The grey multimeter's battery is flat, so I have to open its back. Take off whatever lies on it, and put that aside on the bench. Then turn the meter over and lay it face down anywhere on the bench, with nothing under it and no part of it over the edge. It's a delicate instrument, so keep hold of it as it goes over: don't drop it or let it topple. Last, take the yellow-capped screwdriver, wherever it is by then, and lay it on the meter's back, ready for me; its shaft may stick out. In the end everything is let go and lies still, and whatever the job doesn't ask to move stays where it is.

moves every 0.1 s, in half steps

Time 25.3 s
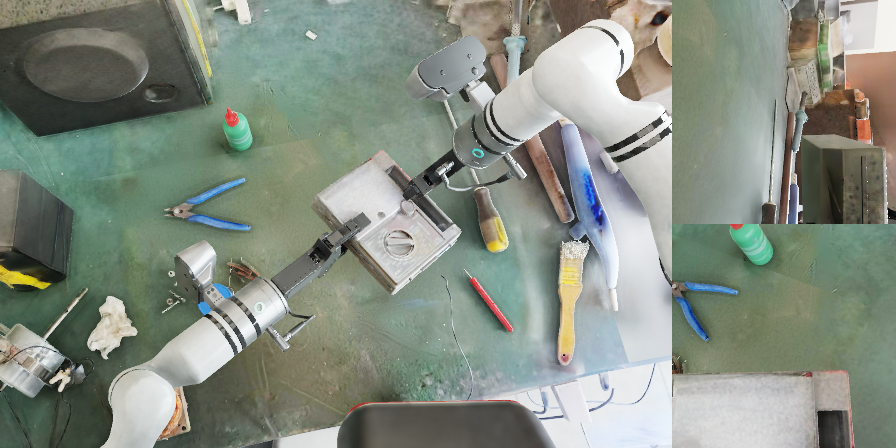C574 R526701321464593496572530563015e585636283 L507696306572526564520404517041e433677203

R511470507
R520458511501502496500
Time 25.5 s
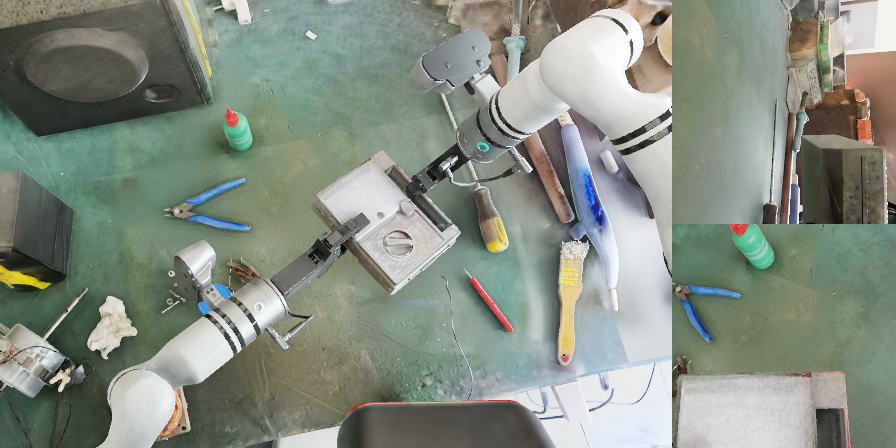C574 R527698321465593496572530563015e585634283 L507696306572526564520404517041e432677203

R530454511501504494500
R561470510499512487505
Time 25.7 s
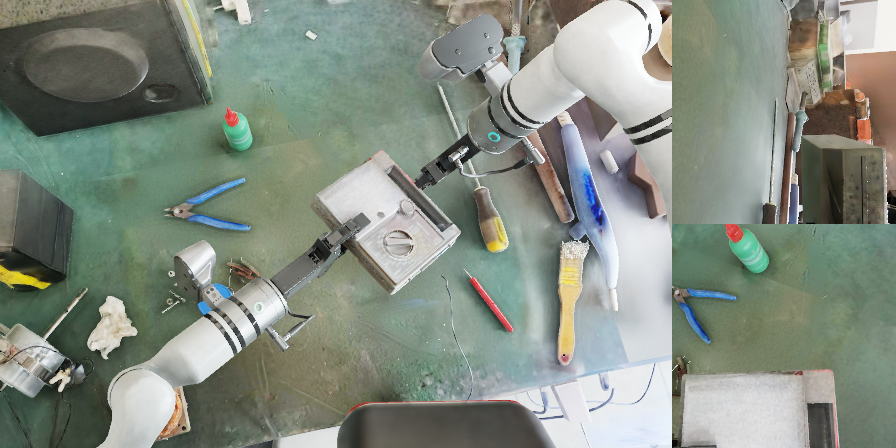C574 R530693322467594497574528561016e586631284 L507696306572526564520404517041e432677203

R589490505496520481505
R606522495496528472535 L500498498515506514490e483492504
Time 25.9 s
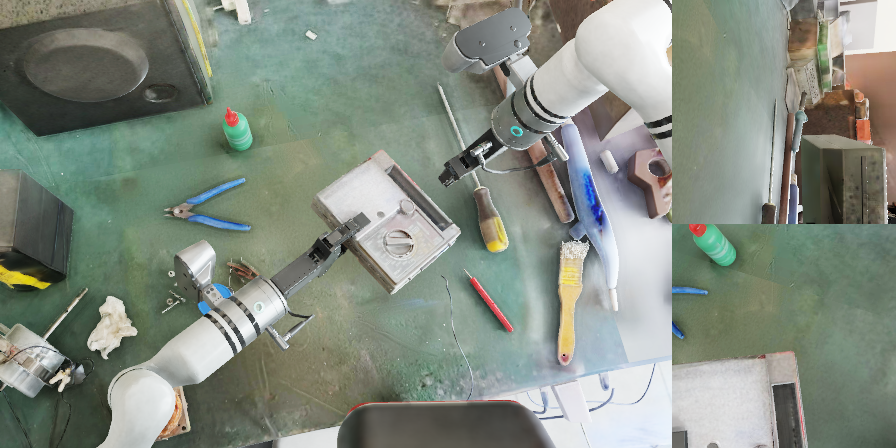C574 R539693322473596498581524554025e589630283 L507696306572526564522404515041e431676203

R610546485497534467533 L500498498531510527490e479490503
R601570477497534467521 L498498498548516541490
